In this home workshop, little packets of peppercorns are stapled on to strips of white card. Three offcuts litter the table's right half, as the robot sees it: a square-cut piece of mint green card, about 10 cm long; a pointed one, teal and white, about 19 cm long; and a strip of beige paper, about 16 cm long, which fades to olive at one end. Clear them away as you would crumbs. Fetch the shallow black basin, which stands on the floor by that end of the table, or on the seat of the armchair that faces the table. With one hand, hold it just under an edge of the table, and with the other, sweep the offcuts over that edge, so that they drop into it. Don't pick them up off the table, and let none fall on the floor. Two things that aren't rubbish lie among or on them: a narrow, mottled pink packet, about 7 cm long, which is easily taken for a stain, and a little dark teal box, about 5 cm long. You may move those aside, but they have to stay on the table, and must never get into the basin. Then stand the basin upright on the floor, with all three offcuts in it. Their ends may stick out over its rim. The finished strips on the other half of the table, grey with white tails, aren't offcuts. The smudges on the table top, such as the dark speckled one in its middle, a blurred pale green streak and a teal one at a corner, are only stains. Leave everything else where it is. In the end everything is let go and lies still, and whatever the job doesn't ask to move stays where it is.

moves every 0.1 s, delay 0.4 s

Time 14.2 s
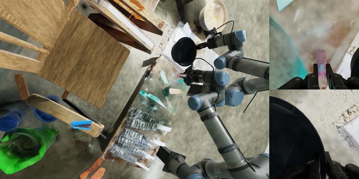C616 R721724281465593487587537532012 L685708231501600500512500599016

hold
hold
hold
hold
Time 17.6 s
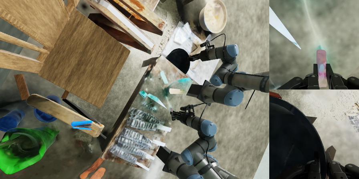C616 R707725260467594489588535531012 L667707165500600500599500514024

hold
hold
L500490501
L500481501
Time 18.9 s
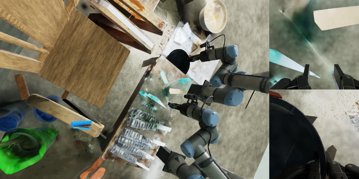C616 R707725259467594488588535531012 L657699188500600500594500466044

L475514558500536500500
L483519540500523500500
L490523524500511500500
L498519507
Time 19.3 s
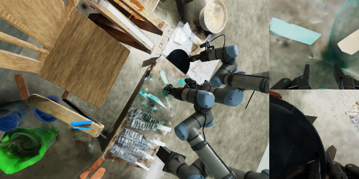C616 R707725259467594488588535531012 L646701212500600500566500425044

L499511503
L501503500
L500502500
hold
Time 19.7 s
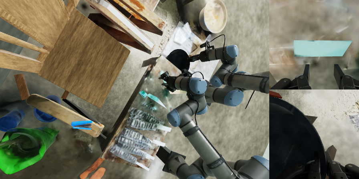C616 R707725259467594488588535531012 L641708223500600500550500413044

hold
hold
hold
hold
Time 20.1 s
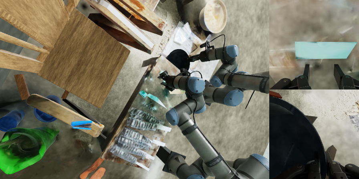C616 R707725259467594488588535531012 L641709223500600500550500413044

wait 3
L502500501
L504500502
L507500504500499500500
L508499505500498500500
L511499506500496500500
L512499506500495500500
L514500506500494500500
L514500506500494500500
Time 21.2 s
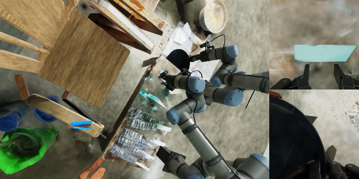C616 R707725259467594488588535531012 L643709224500600500551500414044

L514500506500494500500
L514500506500494500500
L513500506500494500500
L514500506500494500500
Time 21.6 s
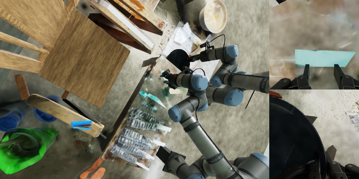C616 R707725259467594488588535531012 L648709226500600500556500417044

L513500507500494500500
L514500507500494500500
L514501507500493500500
L514501506500494500500
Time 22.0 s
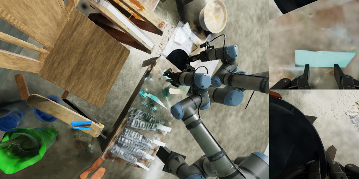C616 R707725259467594488588535531012 L652709228500600500562500422044

L514501506500494500500
L514501505499494500500
L514501506499494500500
L514501506500494500500
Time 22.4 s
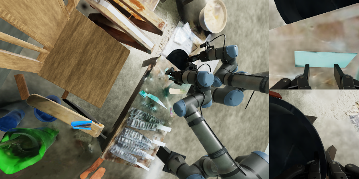C616 R707725259467594488588535531012 L657709231500600500569500427044

L514501506500494500500
L515501506500494500500
L514501506499494500500
L514501506500494500500
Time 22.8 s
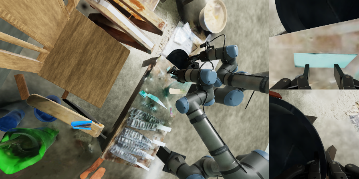C616 R707725259467594488588535531012 L662708233500600500573500432044

L514502506500495500500
L514501506500497500500
L514501507
L514501507
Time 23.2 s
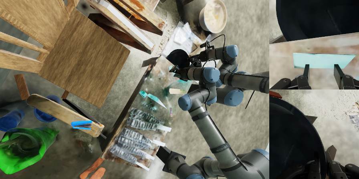C616 R707725259467594488588535531012 L666708235500600500579500438044

L513501508
L513502508
L512502509
L512501509
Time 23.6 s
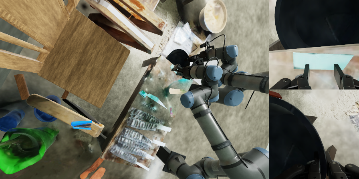C616 R707725259467594488588535531012 L671708238500600500580500440044

L512501509
L513502508
L510497508
L508493507
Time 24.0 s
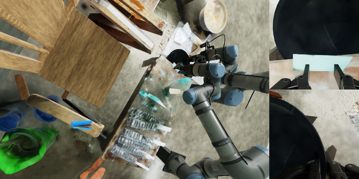C616 R707725259467594488588535531012 L675708241499600500580500440044

L504484504
L502479502
L501484500
L500491501
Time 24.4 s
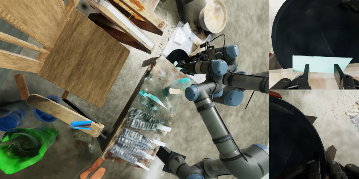C616 R707725259467594488588535531012 L678708244500600499580500440044

L500498501
L500498501
L500498501
hold
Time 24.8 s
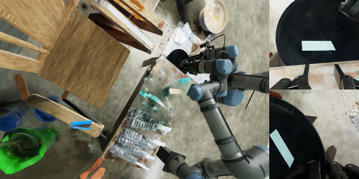C616 R707725259467594488588535531012 L679703244500600499580500440044

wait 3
L501498492500498500500
L501497485500495500500
L501494463500488500500
L500492449500483500500
L499492434500479500500
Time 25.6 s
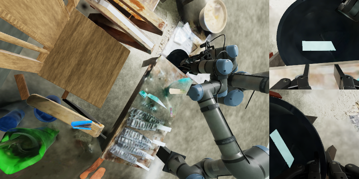C616 R707725259467594488588535531012 L679702244500600500580500440044

L499494433500478500500
L499502430500476500500
L500506430500476500500
L500513434500477500500
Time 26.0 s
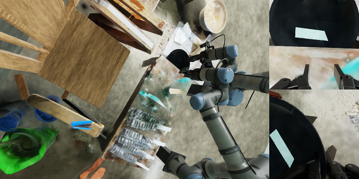C616 R707725259467594488588535531012 L680699228500600500590500456044

L500515439500480499500
L499520460500487500500
L499522476499494500500
L499518493
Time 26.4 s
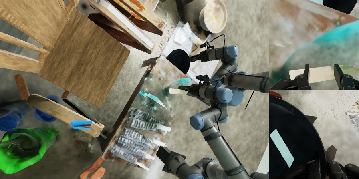C616 R707725259467594488588535531012 L680701203500600500599500484044

L500513495
L500506498
L500504498
L500502498
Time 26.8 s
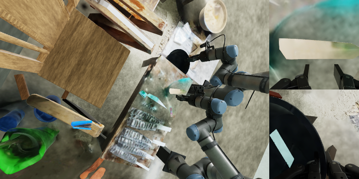C616 R707725259467594488588535531012 L680707193500600500600500495044

L499502498
L499502498
L500502498
L500502498
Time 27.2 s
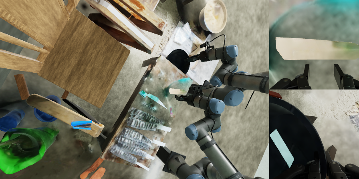C616 R707725259467594488588535531012 L680708193500600500600500495044

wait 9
L500500502
L500500504
L500500508
L500499510501501500500
L498499513501503500500
L497499514500505500500
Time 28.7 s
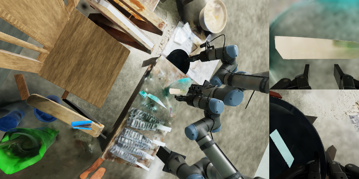C616 R707725259467594488588535531012 L680709193500600499600500495044

L496499516500506500500
L496499515500506500500
L496499515501506500500
L496499515500506500500
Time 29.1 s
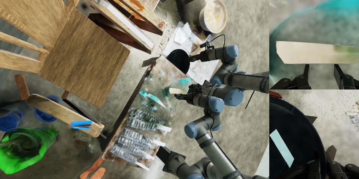C616 R707725259467594488588535531012 L679709197500600500600500492044

L496500515500506500500
L497500515500506500500
L497500515500506500500
L498499515500506500500
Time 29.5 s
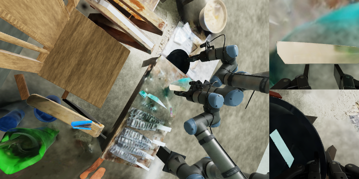C616 R707725259467594488588535531012 L678709202500600500599500485044

L498499516500506500500
L499499515501506500500
L499499516500506500500
L500499515500507500500
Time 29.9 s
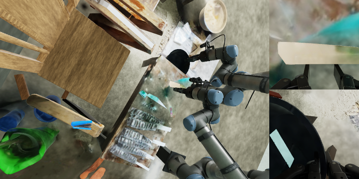C616 R707725259467594488588535531012 L676709207500600499597500478044

L500499516500507500500
L500500515501506500500
L501499516500506500500
L501499516500506499500
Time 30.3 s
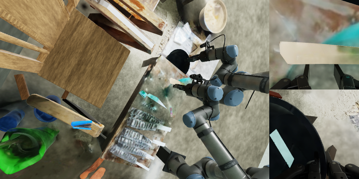C616 R707725259467594488588535531012 L675709212500600499596500470044

L502499516500507500500
L502500515501506500500
L502500515500506500500
L502499515500506500500
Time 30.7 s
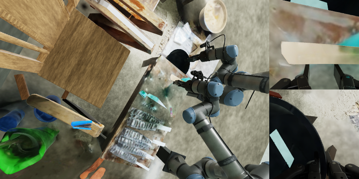C616 R707725259467594488588535531012 L675709217500600499593500463044

L503500516500506500500
L503500515500506500500
L503500515500506500500
L504500515500506500500
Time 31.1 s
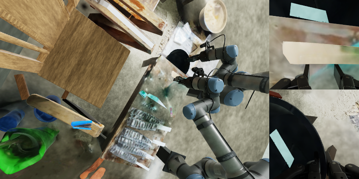C616 R707725259467594488588535531012 L675709222500600499590500456044

L505500515500504500500
L506500515
L500500500
L500500500
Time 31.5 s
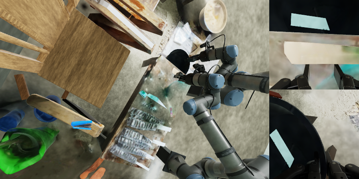C616 R707725259467594488588535531012 L676709227500600500586500450044

L498500489
L500500497
hold
L499498498
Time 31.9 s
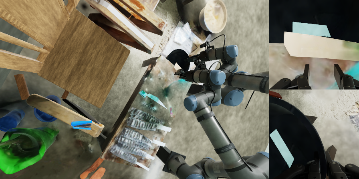C616 R707725259467594488588535531012 L677709229500600500586500448044

L497494496
L497492495
L498493497
L500497499
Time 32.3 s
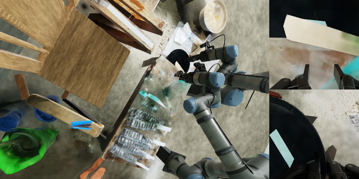C616 R707725259467594488588535531012 L676709228500600500586500448044

hold
L500498501
L500498501
hold
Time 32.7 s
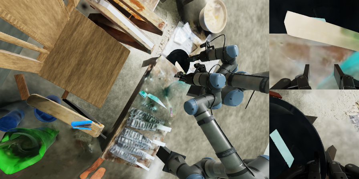C616 R707725259467594488588535531012 L676708227500600499586500448044

hold
hold
hold
hold
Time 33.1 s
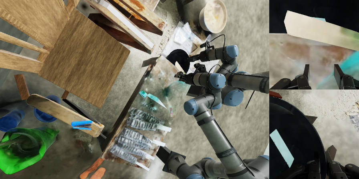C616 R707725259467594488588535531012 L676707227500600499586500448044

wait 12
L502501501
L505502502
L509503505500501500500
L512505506
L513505509500502500500
L513505509
L512504511
L511503512
L510502513
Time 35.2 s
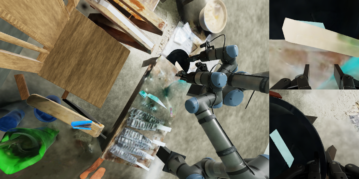C616 R707725259467594488588535531012 L679708229500600500585500447044

L510502513
L511502513
L511503513
L509495510
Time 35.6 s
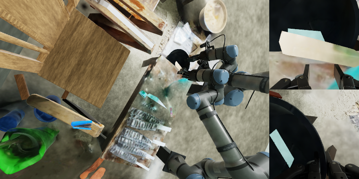C616 R707725259467594488588535531012 L683708234500600500585500447044

L506487508
L504483505
L503484504
L502491501
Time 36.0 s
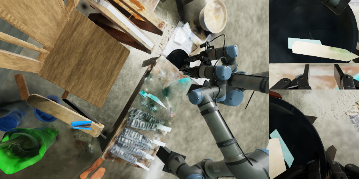C616 R707725259467594488588535531012 L686708238500600500585500447044

L502496501
hold
hold
hold
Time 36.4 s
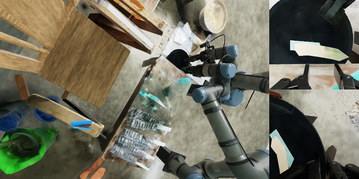C616 R707725259467594488588535531012 L687702240500600500585500447044

hold
L492500496500496500513
L484500492500492500513
L462499481500482500513
L448498475500475500500
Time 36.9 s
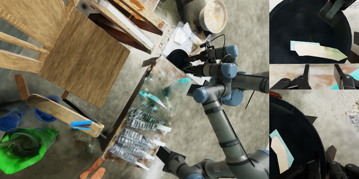C616 R707725259467594488588535531012 L687702240500600500585500447044

L434497468500468500500
L432496468500466500500
L430496466500465500500
L431496467500466500500
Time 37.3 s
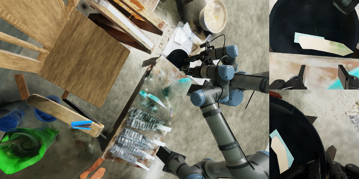C616 R707725259467594488588535531012 L677702234500600500593500463056

L431497467500466500500
L430497467500466500500
L430497467500466500500
L430497466500466500500
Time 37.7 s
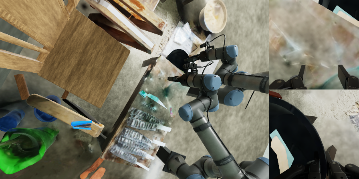C616 R707725259467594488588535531012 L653700223500600499600500505056

L435497468500467500500
L439497470500469500500
L456498478500478500500
L469499484500485500500
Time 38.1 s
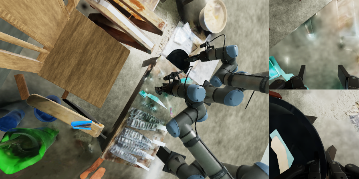C616 R707725259467594488588535531012 L628699211500600499589500545056

L487499493500494500500
L494499496500497500500
hold
hold
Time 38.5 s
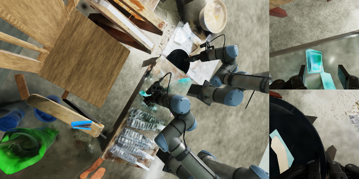C616 R707725259467594488588535531012 L610699203500600499571500570056

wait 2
L502508499500502500500
L503516498500504500500
L503522498500503500500
L502522499
L501517500
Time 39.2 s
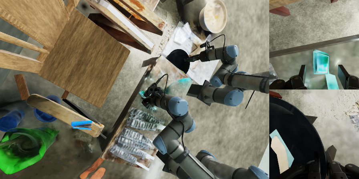C616 R707725259467594488588535531012 L609699202500600499570500572056

L501513500
L501507500500501500460
L501504500500501500460
L501502500500501500460
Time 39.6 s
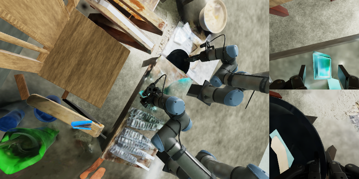C616 R707725259467594488588535531012 L609706202500600500572500570056

L501502500500500500460
L501502500500500500474
L501502500500500500473
L501502500500500500473
